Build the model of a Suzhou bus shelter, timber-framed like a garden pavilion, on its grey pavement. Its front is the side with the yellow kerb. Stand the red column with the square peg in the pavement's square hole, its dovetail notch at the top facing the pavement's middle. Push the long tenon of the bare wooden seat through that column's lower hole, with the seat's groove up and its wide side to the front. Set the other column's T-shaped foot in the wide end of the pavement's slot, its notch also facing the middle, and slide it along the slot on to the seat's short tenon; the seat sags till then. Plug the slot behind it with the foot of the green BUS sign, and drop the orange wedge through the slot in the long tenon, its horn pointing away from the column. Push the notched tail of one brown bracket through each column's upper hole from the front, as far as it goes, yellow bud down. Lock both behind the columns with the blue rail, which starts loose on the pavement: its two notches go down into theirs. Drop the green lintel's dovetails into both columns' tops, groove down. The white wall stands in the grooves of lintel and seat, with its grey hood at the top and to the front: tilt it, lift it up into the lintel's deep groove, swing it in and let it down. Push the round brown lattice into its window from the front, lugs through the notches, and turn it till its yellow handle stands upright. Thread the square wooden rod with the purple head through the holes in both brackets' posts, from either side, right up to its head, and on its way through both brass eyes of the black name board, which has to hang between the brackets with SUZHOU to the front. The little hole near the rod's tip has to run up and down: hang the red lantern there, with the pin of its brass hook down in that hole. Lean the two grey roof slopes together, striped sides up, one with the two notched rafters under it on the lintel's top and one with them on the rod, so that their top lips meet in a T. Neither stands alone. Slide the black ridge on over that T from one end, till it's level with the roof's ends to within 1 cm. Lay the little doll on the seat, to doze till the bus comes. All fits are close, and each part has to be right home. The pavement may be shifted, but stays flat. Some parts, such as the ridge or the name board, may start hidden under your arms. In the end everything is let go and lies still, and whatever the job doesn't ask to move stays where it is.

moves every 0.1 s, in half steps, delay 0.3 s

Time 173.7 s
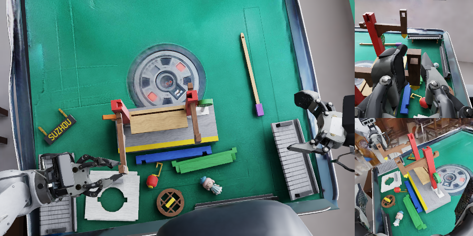C581 R554704282403506523524526594120e644652210 L467721255597499524524499403016e382668187

L498500510
L498500510
L498500510
L499500506
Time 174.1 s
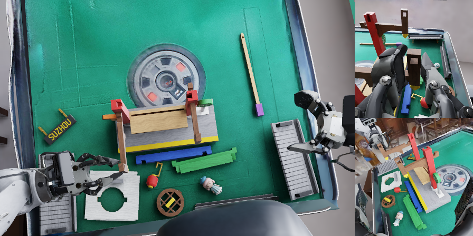C581 R554704282403506523524526594120e644652210 L467721257597499524524499403016e382668188

L499500504
hold
hold
L500500500
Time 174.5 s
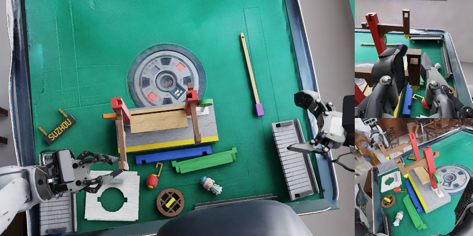C581 R554704282403506523524526594120e644652210 L467721258597499524524499403016e382669189

hold
L499500506
L498500512
L498500510
L498500510
L498500514
L498500512
L499500506
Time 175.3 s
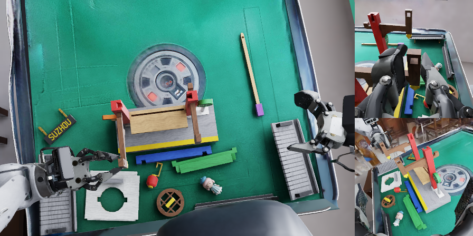C581 R554704282403506523524526594120e644652210 L467721259597499524524499403016e382669189

hold
hold
hold
L499500504
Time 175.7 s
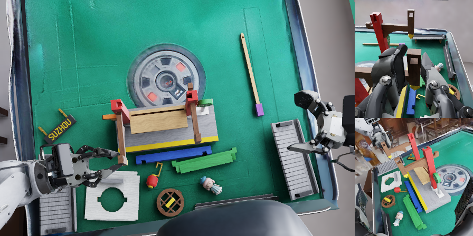C581 R554704282403506523524526594120e644652210 L466721261597499524524499403016e383670190

L499500506
L498500512
L497500518
L497500520
L499500520
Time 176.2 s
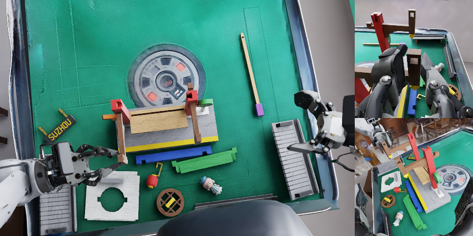C581 R554704282403506523524526594120e644652210 L466721262597499524524499403016e383671191

L500500512
L498500510
L498500512
L498500512
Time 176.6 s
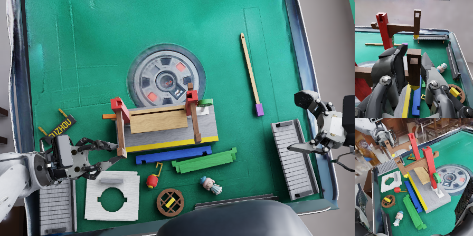C581 R554704282403506523524526594120e644652210 L466721266597499524524499403016e383672193

L498500510
L498500510
L498500510
L498502510
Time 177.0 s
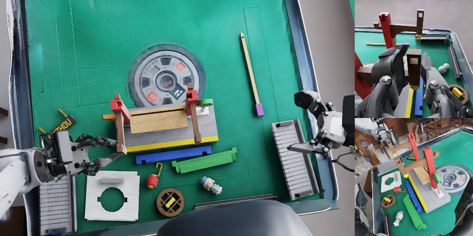C581 R554704282403506523524526594120e644652210 L466721267597499524524499403016e383672194

L499502506
hold
hold
hold
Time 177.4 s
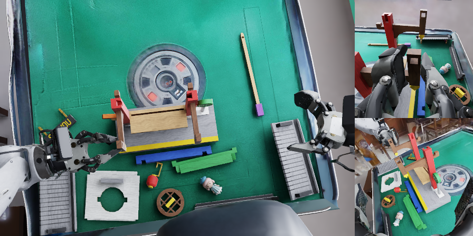C581 R554704282403506523524526594120e644652210 L465721269597499524524499403016e384673195

L500502500500500500518
L500502500500500500518
L500500500500500500515
hold
hold
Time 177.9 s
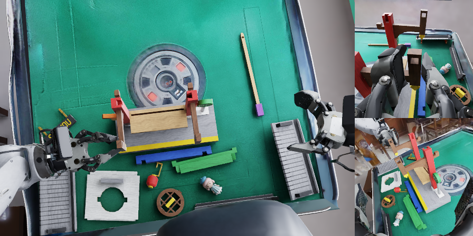C581 R554704282403506523524526594120e644652210 L465721270597499524524499403031e384673196

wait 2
L485500493
L469500491
L465504492
L471504493
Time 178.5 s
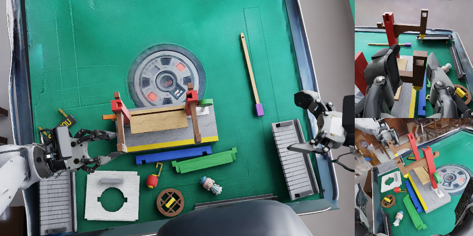C581 R554704282403506523524526594120e644652210 L464721269597498523523499403033e384673195

L477504492
L481504495
L483504495
L483502495
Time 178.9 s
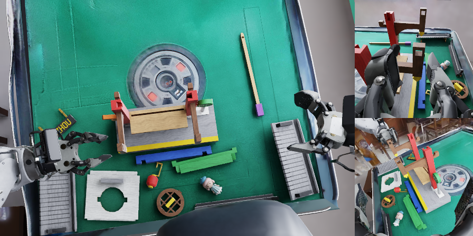C581 R554704282403506523524526594120e644652210 L458721268597498524524500403033e383672194

L483504493
L485504493
L490504496
L494502497
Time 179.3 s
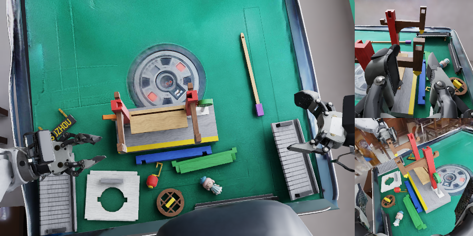C581 R554704282403506523524526594120e644652210 L456721267597498524524500403033e383671193

L498502498
hold
hold
hold
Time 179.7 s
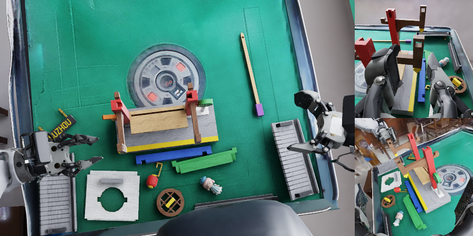C581 R554704282403506523524526594120e644652210 L455721267597499524524499403033e383670192

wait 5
L483508495497490506468
L465514490492482513468
L464530482487478516480
L473540481489476518500
L485568477485474520500
L494586477485472520500
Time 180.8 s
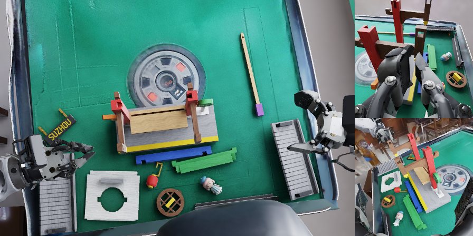C581 R554704282403506523524526594120e644652210 L449724266594507534535497406000e382667187

L510600475483472519500
L518604477483472519500
L529604482483474517500
L536602488485474516500
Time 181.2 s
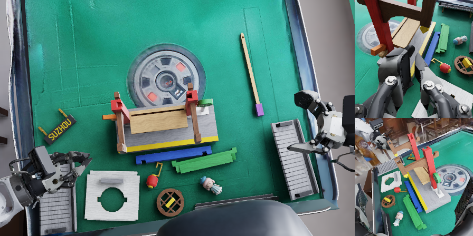C581 R554704282403506523524526594120e644652210 L446741262582526552555495416000e382664183

L541596495485474516500
L545594497483476516500
L543578509486478514500
L542566515488478514500
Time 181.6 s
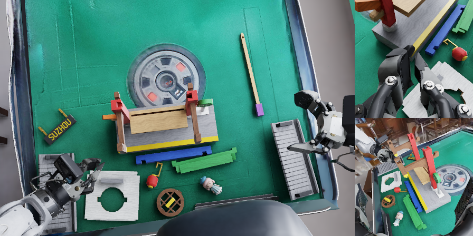C581 R554704282403506523524526594120e644652210 L451763261564542564572497430000e383671186

L535546520490482513500e516552515
L534532518490486509500e517544509
L516512515497490504500
L512500504
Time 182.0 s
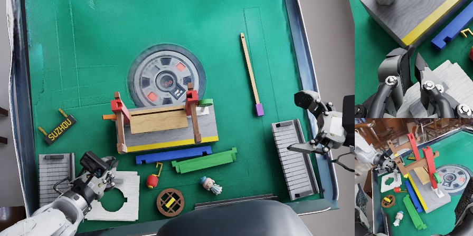C581 R554704282403506523524526594120e644652210 L457778264548555568582500443000e385680191

hold
L504498503
L504498503
L502498502
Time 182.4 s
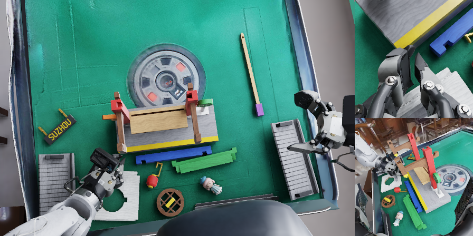C581 R554704282403506523524526594120e644652210 L459779265544557569584500446000e387685191

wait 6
L501498508
L499498516
L497498518
L495500515500502502500
L496500513
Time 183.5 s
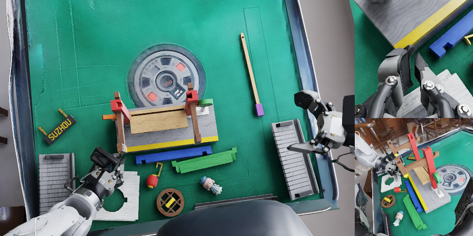C581 R554704282403506523524526594120e644652210 L460779267544557570584500446000e387685192

L496500513500502500500
L493500519500504500500
L490498527502506502500
L484496536504508503500
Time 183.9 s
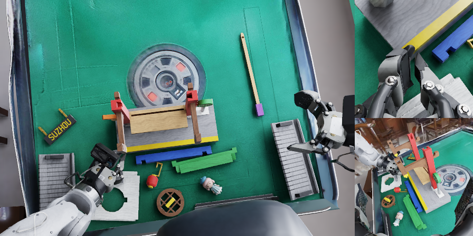C581 R554704282403506523524526594120e644652210 L460779268545557568584499445000e387685193

L500500500500500500500
L500500500500500500500
L505506497498506500500
hold
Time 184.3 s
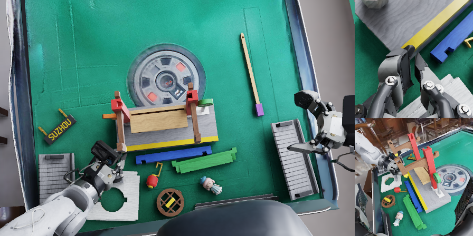C581 R554704282403506523524526594120e644652210 L460779268547557567583498444000e387685193

L501500496
L499502496
L499504496
L497504495
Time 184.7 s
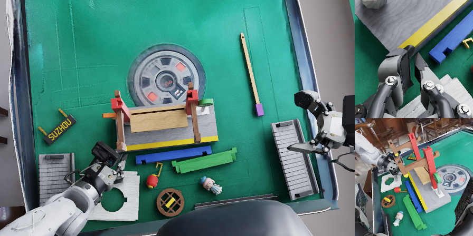C581 R554704282403506523524526594120e644652210 L461779268549557566581497442000e386684192

L492490487503504507500
L486478475506508513500
L487468455504514515500
L491460444502516514500
L502464439501528520500
L512472439502538527500
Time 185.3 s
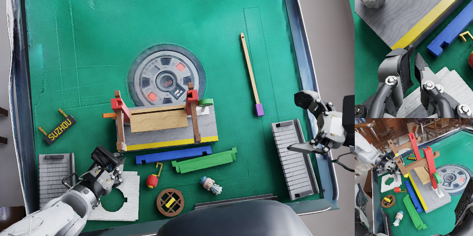C581 R554704282403506523524526594120e644652210 L459775263549559565577505437000e385680190

L516482454508540538500
L520490463513538545500
L527494482516530549500
L525500498520522552500
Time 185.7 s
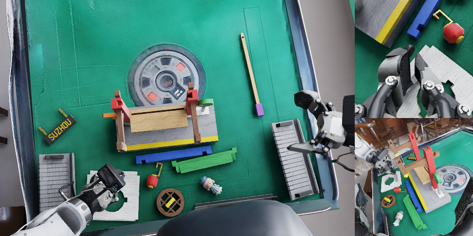C581 R554704282403506523524526594120e644652210 L461770250549569553553524419000e383673186

L528504515522512550500
L522508524523504546500
L520512538521496544500
L513518547519490544500e554600551
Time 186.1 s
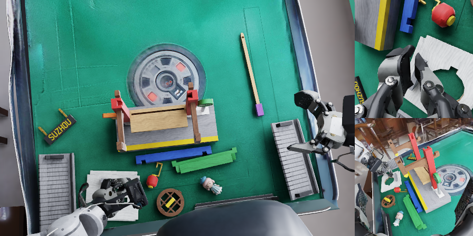C581 R554704282403506523524526594120e644652210 L463770251530576557530550418000e385678190

L509526556517490535500e558590542
L501534559514488529500
L495538544512494524500
L500540524511500518500
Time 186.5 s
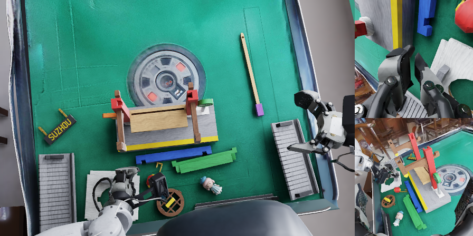C581 R554704282403506523524526594120e644652210 L466773261503572569515568428000e393694200

L497528506504502511500
L498512498
hold
hold
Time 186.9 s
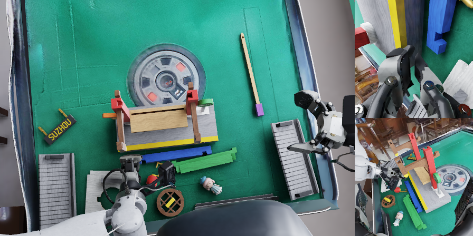C581 R554704282403506523524526594120e644652210 L465780267493567574507574434000e400703205

L497502506
L496502512
L496500513
L496498513
L496498512
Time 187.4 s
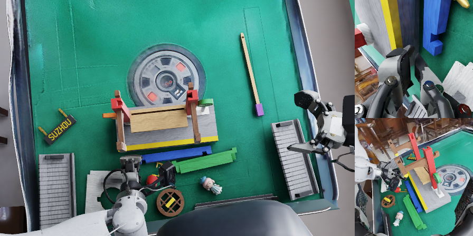C581 R554704282403506523524526594120e644652210 L465780267493567574507574433000e401703205

L496498512502502500500
L496498512
L492498509500502500500
L494498509e495498491
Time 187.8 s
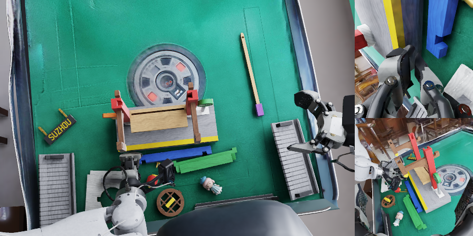C581 R554704282403506523524526594120e644652210 L465780269493567574507574433000e401703206

L494498511502502500500e497500491
L497500508
L492500509500502502500
L492500509
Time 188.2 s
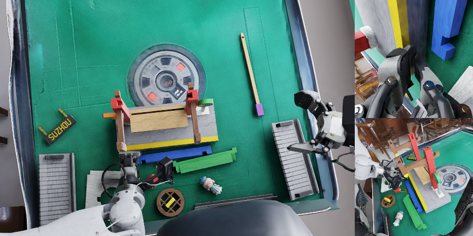C581 R554704282403506523524526594120e644652210 L465780271495567574506574433000e400703205

L492496509
L494496509
L494496509
L494496509
